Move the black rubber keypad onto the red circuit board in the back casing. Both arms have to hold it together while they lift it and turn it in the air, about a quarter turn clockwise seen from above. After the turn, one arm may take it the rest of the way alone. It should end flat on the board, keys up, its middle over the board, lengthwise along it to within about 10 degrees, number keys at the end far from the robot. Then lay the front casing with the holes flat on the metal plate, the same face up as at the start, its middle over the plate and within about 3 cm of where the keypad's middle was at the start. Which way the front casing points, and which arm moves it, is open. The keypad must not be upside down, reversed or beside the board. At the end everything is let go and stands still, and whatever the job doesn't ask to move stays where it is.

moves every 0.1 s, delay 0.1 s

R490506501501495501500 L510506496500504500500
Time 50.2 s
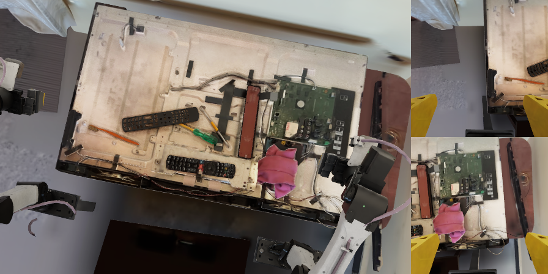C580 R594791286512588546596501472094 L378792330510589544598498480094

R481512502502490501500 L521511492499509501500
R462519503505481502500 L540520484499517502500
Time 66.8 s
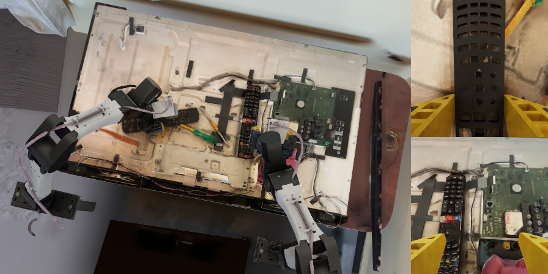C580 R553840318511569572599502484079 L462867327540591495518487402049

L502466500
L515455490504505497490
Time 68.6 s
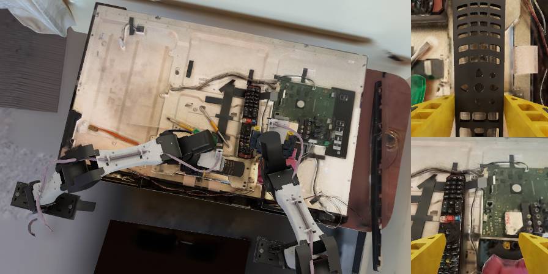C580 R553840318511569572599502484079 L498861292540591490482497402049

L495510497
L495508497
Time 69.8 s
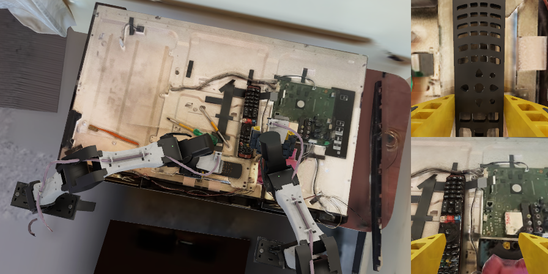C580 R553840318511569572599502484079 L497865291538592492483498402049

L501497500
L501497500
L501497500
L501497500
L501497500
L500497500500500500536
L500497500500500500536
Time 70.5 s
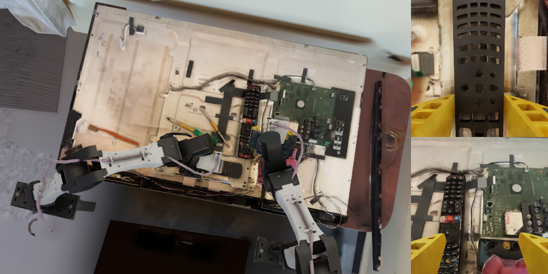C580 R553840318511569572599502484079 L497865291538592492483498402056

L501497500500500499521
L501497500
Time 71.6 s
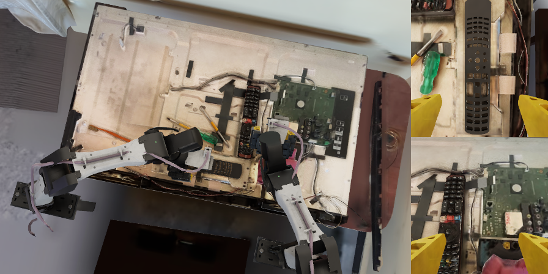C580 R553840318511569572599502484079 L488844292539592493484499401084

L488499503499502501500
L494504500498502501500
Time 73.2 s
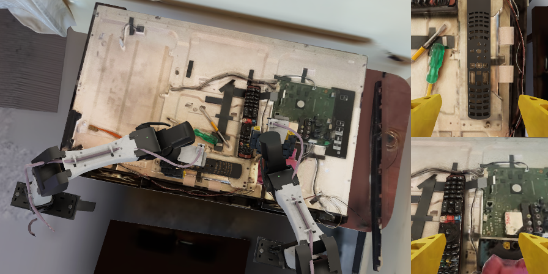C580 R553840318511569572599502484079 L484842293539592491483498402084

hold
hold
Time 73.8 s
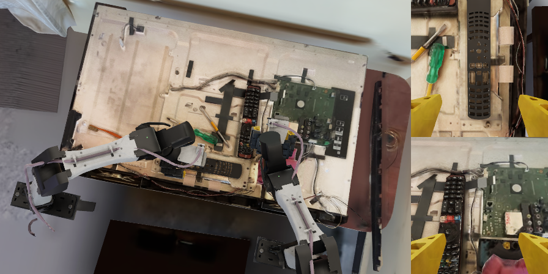C580 R553840318511569572599502484079 L484842293539592491483498402084

hold
hold
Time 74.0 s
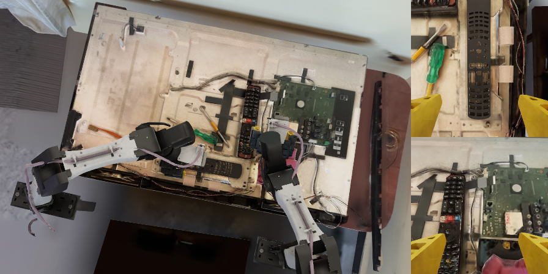C580 R553840318511569572599502484079 L484842293539592491483498402084

done
